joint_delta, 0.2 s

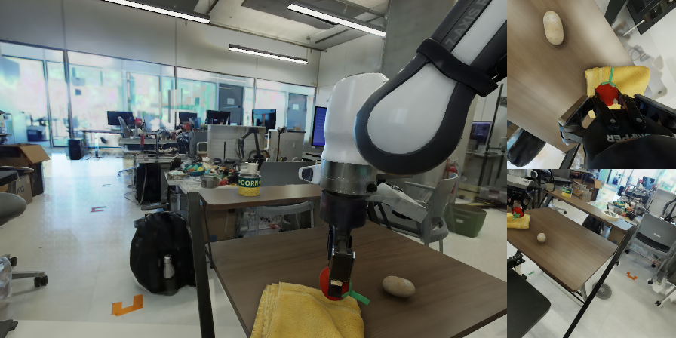R joints 12 40 7 -114 -9 152 -26, 553 210 68, -2 1 -100, -79 61 3, 39. Camera 252 505 335, 90 -39 -18, -38 -92 6

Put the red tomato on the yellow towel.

R511506489485487528508461
